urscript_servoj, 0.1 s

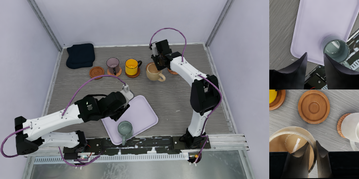R joints 21 106 86 -32 4 -7, 442 -152 141, 60 16 -78, 41 -90 13, 10. L joints -68 64 60 -52 -16 -13, 134 82 187, 46 -39 -80, -74 -67 -9, 34. Camera -174 -5 954, 49 1 -87, -3 -100 -2
servoj([0.3655, 1.8523, 1.5022, -0.5510, 0.0675, -0.1270]) # right
rq_move(226) # right
servoj([-1.1945, 1.1150, 1.0442, -0.9120, -0.2853, -0.2349]) # left
rq_move(159) # left

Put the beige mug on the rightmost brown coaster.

servoj([0.2943, 2.0847, 1.8687, -0.6553, 0.0542, -0.1307]) # right
rq_move(255) # right
servoj([-1.4944, 1.1877, 1.0078, -1.0758, -0.4907, -0.5851]) # left
rq_move(157) # left
